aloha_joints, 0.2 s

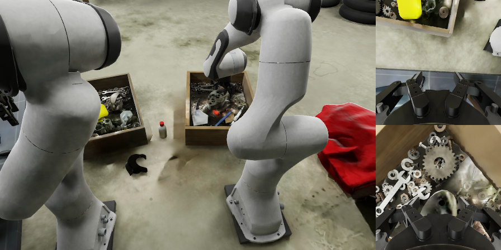R joints -3 25 0 -127 -12 157 13, 575 -328 64, 10 -9 -99, -78 -63 -2, 85. L joints 69 -36 -32 -154 -21 120 78, 292 503 273, 0 0 -100, -94 -34 -1, 70. Camera -356 -4 794, 70 -10 -71, -14 -99 0
[1.202, -0.633, -0.550, -2.681, -0.363, 2.096, 1.365, 0.82, -0.054, 0.434, -0.008, -2.211, -0.207, 2.741, 0.232, 1.00]

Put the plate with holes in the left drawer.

[1.202, -0.633, -0.550, -2.681, -0.363, 2.096, 1.365, 0.82, -0.053, 0.413, -0.008, -2.226, -0.208, 2.737, 0.233, 1.00]
